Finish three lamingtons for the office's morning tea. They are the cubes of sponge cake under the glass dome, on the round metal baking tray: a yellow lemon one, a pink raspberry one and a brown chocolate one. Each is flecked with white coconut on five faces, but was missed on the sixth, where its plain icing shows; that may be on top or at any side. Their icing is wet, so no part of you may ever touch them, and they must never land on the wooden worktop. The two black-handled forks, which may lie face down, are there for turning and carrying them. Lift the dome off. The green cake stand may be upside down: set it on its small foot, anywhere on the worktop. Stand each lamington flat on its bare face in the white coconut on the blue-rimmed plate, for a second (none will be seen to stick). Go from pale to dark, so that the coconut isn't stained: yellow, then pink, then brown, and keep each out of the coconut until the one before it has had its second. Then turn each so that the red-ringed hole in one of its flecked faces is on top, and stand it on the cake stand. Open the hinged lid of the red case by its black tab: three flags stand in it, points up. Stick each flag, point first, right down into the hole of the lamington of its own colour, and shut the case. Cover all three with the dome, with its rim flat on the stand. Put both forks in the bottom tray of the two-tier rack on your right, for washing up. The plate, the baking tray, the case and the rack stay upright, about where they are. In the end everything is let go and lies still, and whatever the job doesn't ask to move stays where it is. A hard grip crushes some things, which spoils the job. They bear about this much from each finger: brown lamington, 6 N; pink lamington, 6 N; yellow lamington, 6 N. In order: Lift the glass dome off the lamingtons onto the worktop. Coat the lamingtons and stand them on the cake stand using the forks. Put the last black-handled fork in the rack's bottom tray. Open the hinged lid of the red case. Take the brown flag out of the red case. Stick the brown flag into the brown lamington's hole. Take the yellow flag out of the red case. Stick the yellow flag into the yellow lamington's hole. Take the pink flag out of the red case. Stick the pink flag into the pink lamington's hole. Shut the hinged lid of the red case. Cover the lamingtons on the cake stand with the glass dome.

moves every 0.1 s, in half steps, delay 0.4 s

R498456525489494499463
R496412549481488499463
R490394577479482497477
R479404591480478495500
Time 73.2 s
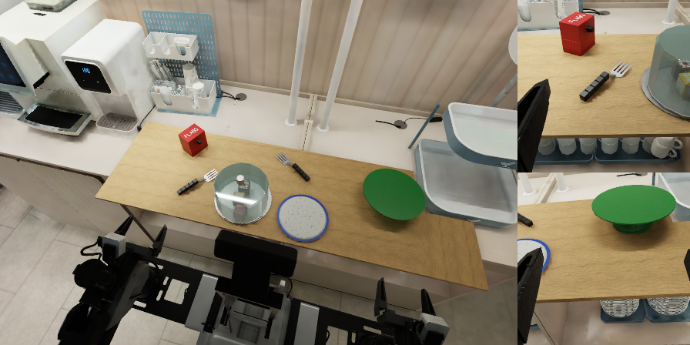C555 R584666288521503598597511479092 L427665329526504596596501474091

R468426604481476497500
R455436609482470496500
R445454612484472496500
R439464612486474495500
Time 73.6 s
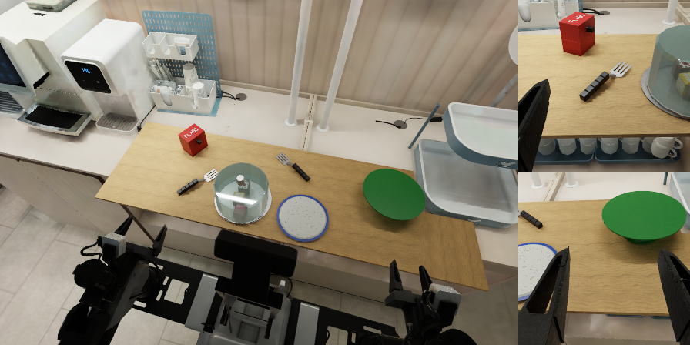C555 R583652298513514598599508485055 L427665329526504596596501474091

R424478609486472495500
R419488607486474495500
R409500599488474495500
R403508592488474495500
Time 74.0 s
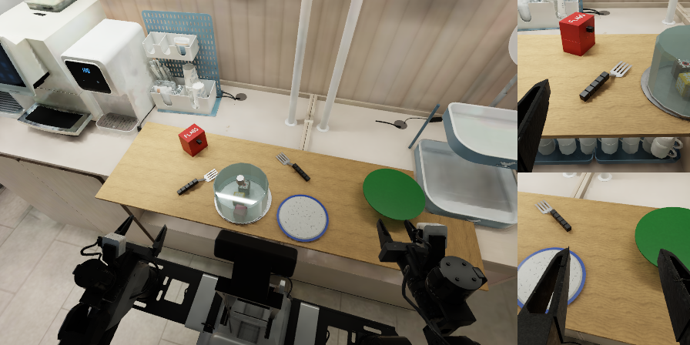C555 R575641319496526597600506502055 L427665329526504596596501474091

R396518584490474494500
R395524578490474494500
R390534567490474492500
R386538562492476494500
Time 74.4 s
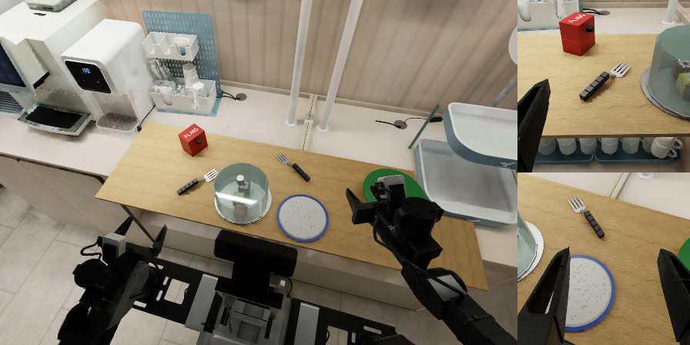C555 R559640339481535592598504519055 L427665329526504596596501474091

R381546551492476494500
R381550544492478494500
R383556535492478494500
R384560529492478494500
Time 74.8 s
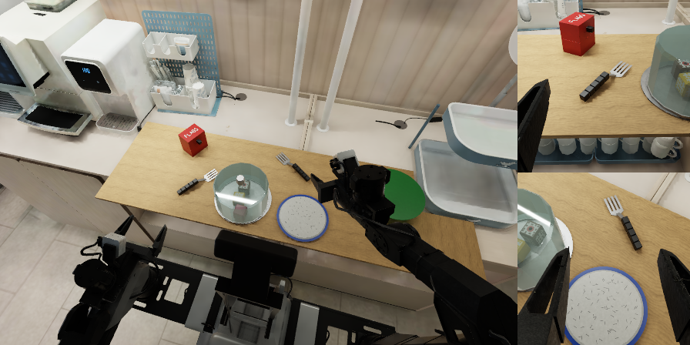C555 R539645354469543585594502534055 L427665329526504596596501474091

R385568520494480493500
R386572516495480495500
R409568510497484497500
R432558508497488497500
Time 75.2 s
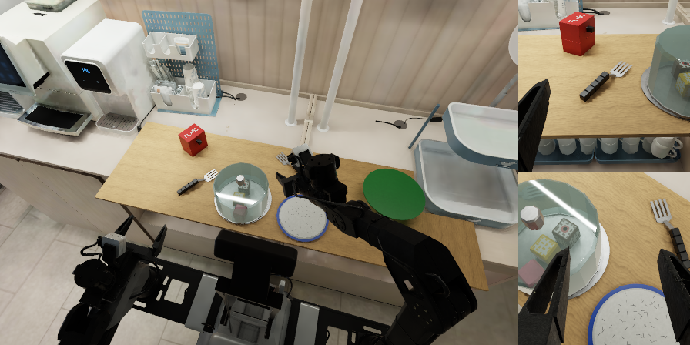C555 R517656362459549577588501547055 L427665329526504596596501474091

R453542504499492498500
R464526505502494499500
R476516502
R482510501500496500500
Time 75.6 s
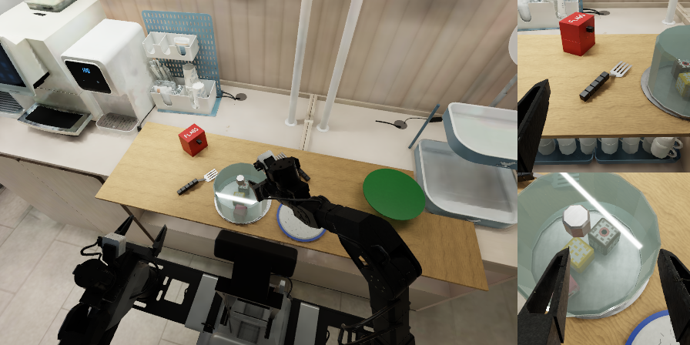C555 R498670365453554569583501556055 L427665329526504596596501474091

R488502501
R494498500
R496498499
R496498499
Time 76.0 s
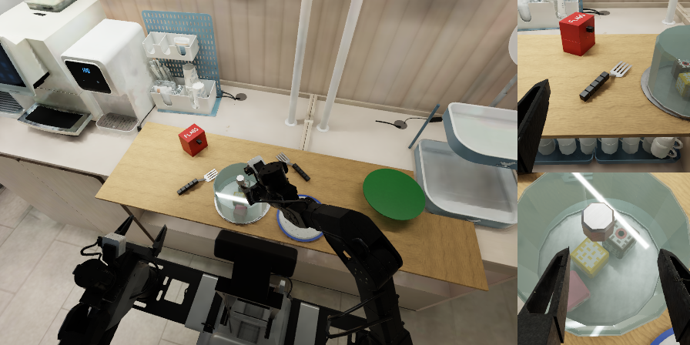C555 R492676366451555567581500559055 L427665329526504596596501474091

R498498499
R497498497
hold
hold
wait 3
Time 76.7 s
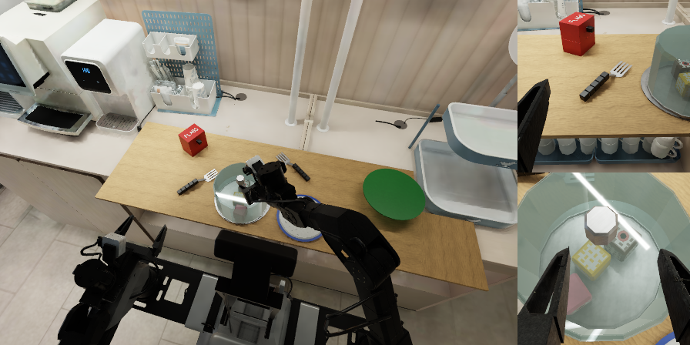C555 R491676366450555567581500559055 L427665329526504596596501474091

R483514513
R466528526500498500500
R462536529
R472536528
R481522524
R486514516
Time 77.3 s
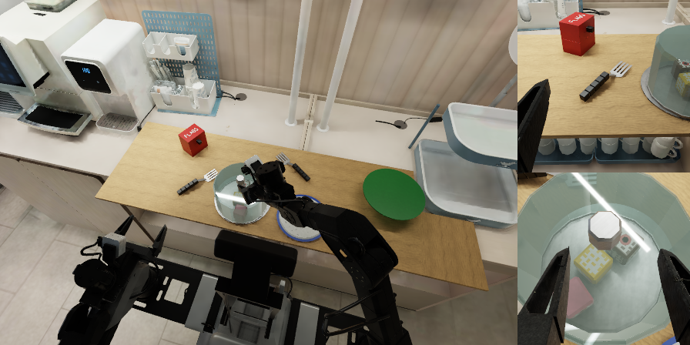C555 R489676368450554567580500560055 L427665329526504596596501474091

R494508508
R499506502
hold
hold
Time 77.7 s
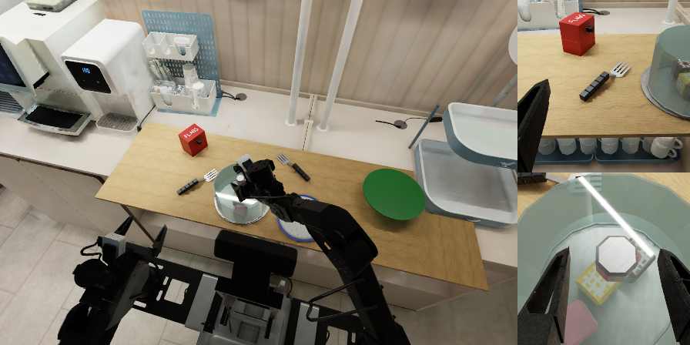C555 R484682373449554567580500560055 L427665329526504596596501474091

hold
R500502500500500500460
R500502500500500500460
R500502500500500500460
R500502500500500500475
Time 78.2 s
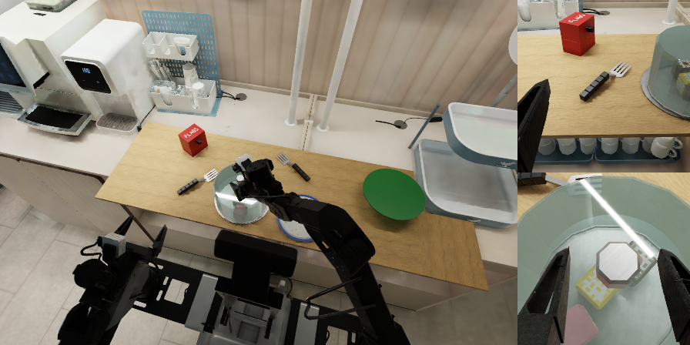C555 R484682373449554567580500560055 L427665329526504596596501474091

R500502500500500500475
R500500500500500500475
hold
hold
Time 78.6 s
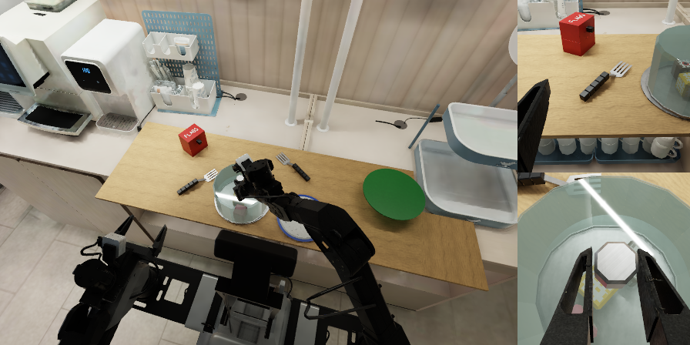C555 R484682373450554567580500560026 L427665329526504596596501474091

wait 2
R499486496 L506480515496502509460
R498472492 L512460530491504519460
R497444488 L515452540485506523470
R494416487 L517448539485506523490
R492382494505498505490 L525464547485512521500
R490352503510500508490 L522480560486510518500
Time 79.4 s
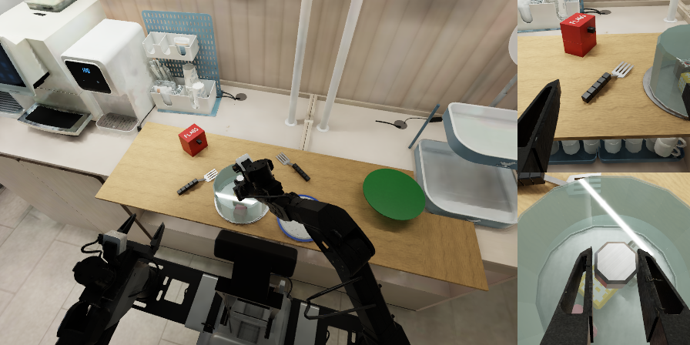C555 R484682373450555567580500560026 L428663330526507596596505473067

R540368495513512511490 L512492569484506519500
R588402481513522511490 L512494567482506517500
R618438468508530506490 L518502566483512515500
R629454472505534503490 L518514566485514512500
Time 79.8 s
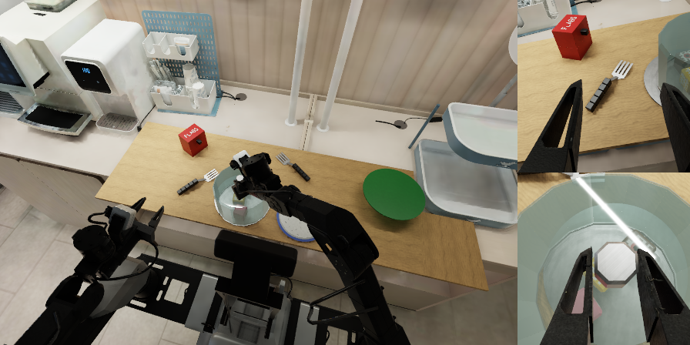C555 R484676370452561563580500560026 L433655338532520593592517465048

R622448467507530504490 L511524565484512510500
R617438466510530506490 L511524565484512510500
R617436466512532505490 L506524552488508507500
R619442466510532506490 L505524540490508503500
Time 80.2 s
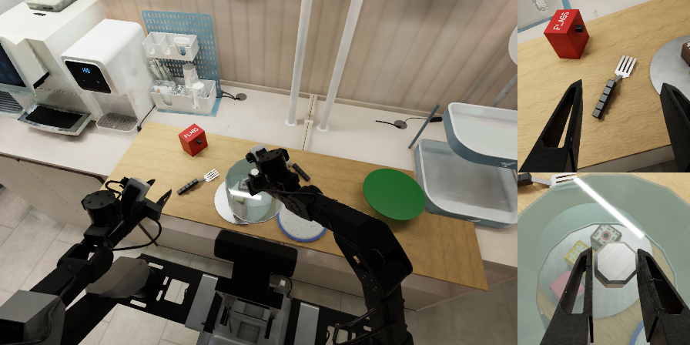C555 R499664365461559571587500548026 L436655351535533588587524457048

R619446464510530506490 L502524532492508502500
R621448464509532504490 L501524535492506502500
R623448463509532504490 L501520529492506502500
R620450462509532504490 L500514523494506502500
